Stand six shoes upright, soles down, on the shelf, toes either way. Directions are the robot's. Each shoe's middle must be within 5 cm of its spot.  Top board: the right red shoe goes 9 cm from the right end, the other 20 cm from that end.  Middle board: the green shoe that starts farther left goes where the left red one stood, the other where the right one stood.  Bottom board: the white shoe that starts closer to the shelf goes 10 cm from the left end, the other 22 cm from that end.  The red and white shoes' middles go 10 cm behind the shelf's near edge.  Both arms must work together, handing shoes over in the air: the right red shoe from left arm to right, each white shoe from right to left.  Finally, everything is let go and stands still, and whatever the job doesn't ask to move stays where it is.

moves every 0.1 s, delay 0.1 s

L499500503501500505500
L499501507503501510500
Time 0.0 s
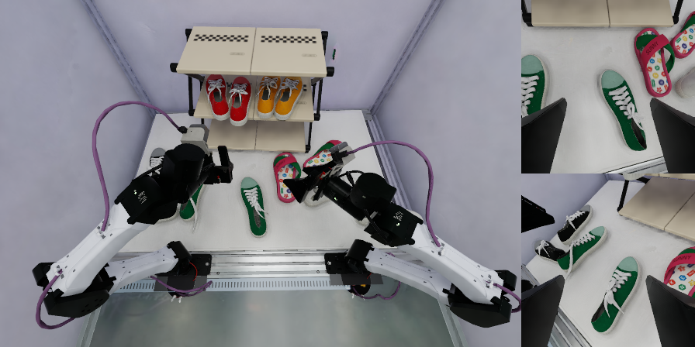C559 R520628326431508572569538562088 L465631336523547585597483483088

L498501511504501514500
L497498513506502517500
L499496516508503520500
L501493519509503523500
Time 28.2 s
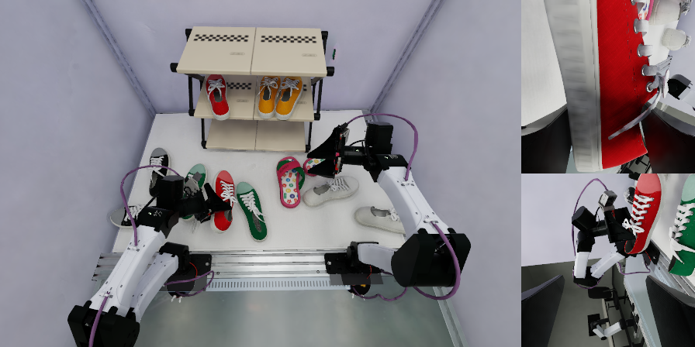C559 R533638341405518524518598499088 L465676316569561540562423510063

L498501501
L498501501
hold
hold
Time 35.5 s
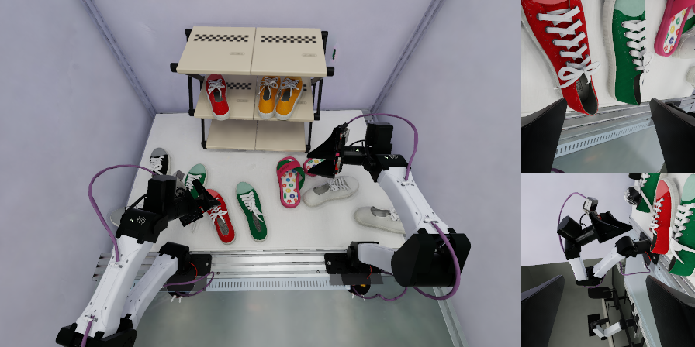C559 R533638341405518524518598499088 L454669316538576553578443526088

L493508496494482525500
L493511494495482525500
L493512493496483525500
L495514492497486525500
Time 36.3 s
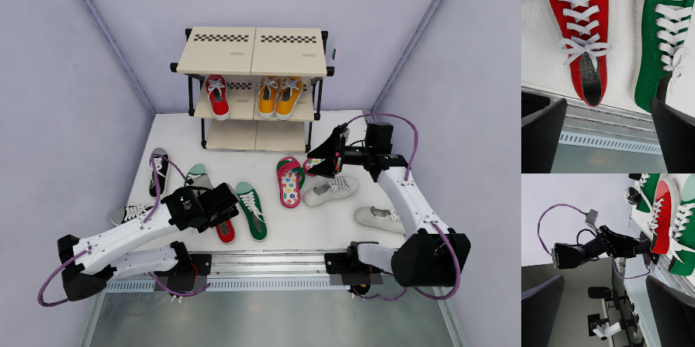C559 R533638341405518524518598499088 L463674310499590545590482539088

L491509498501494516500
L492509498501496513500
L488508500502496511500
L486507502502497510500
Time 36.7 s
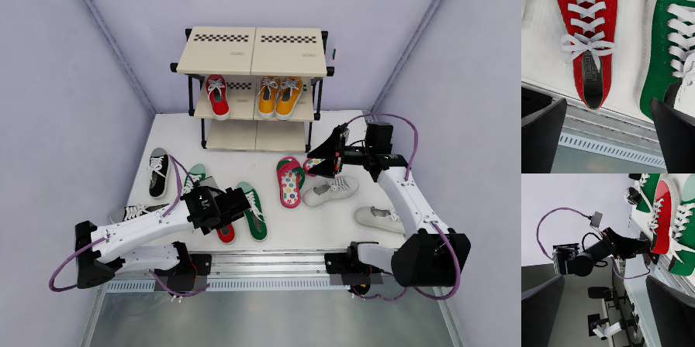C559 R533638341405518524518598499088 L465677309489590543590490542088

L486508502501497511500
L485511501501498512500
L486512501501498512500
L485510501501498511500
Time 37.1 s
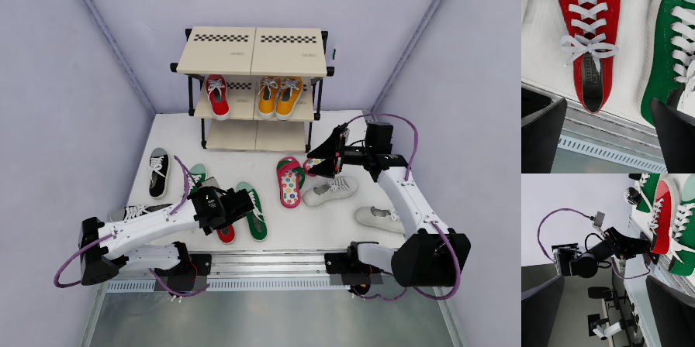C559 R533638341405518524518598499088 L465679309486589543590494544088

L484508501501498510500
L484506501501499509500
L484504500501499508500
L484504500501499508500
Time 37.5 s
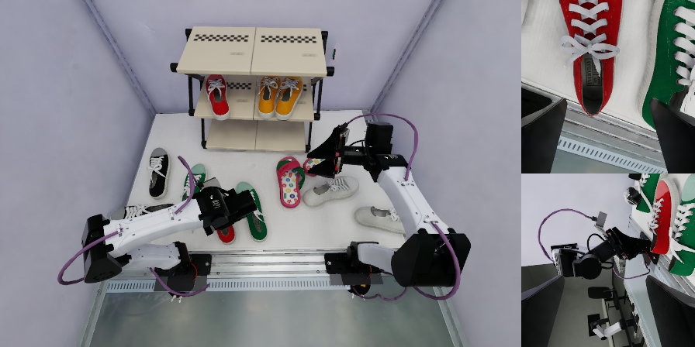C559 R533638341405518524518598499088 L465680309483589542590496544088

L484504500501499508500
L485504500501499507500
L488504499501499506500
L491503499500500504500
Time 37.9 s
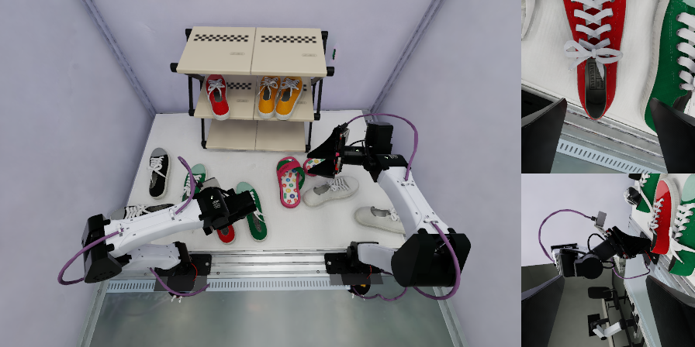C559 R533638341405518524518598499088 L463681310479587544589498545088

L495501499
L498501499
hold
hold
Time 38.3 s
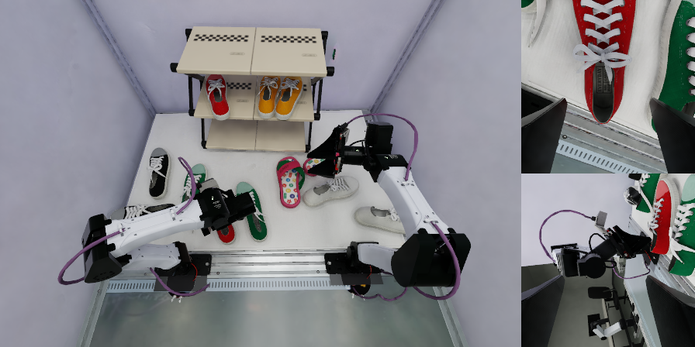C559 R533638341405518524518598499088 L462681310477587544589501545088

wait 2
L504510506500502498500
L507520513501503496500
L505529517501504495500
L505531522502503494500
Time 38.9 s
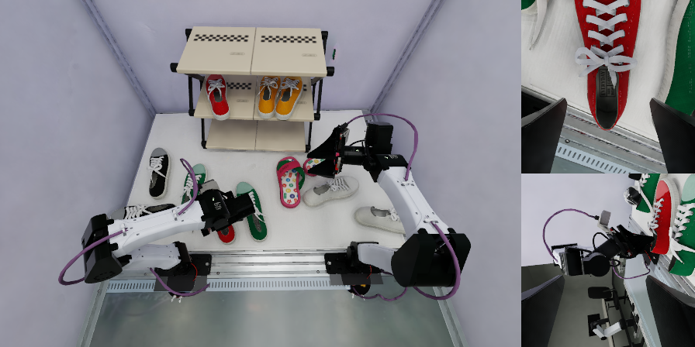C559 R533638341405518524518598499088 L460685310476587543590502544088

L503530521502502495500
L502528520501502495500
L503523518501502496500
L504520517501502496500
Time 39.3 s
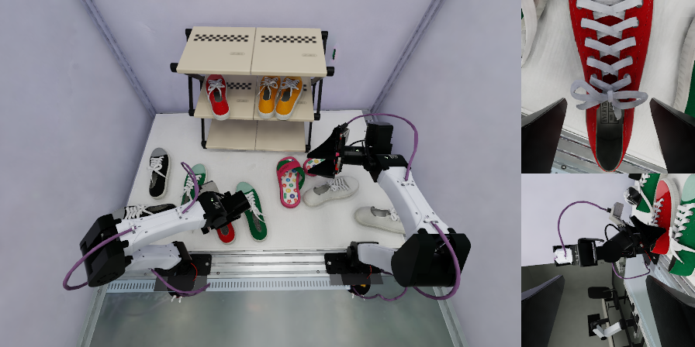C559 R533638341405518524518598499088 L456696315476587543589503545088

L504517513500501497500
L501516509499500498500
L502511506
L504506504499501497500
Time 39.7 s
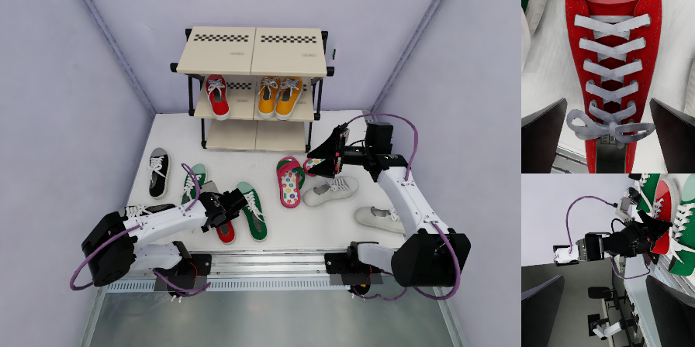C559 R533638341405518524518598499088 L455701318475587543589503546088

L505503503499501497460
L505502503499501497460
L503502502499501498460
L501502501499501499460
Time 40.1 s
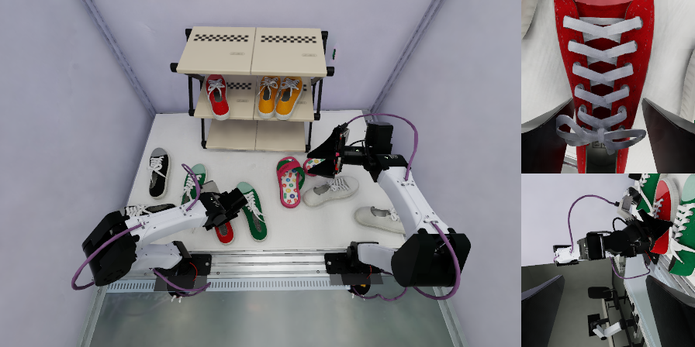C559 R533638341405518524518598499088 L456701318477587544589501545071

L501502500499500499460
L501502500499500500460
R498502500500499499500 L498488495497499502490
R496505499500497499500 L496474491496497504490
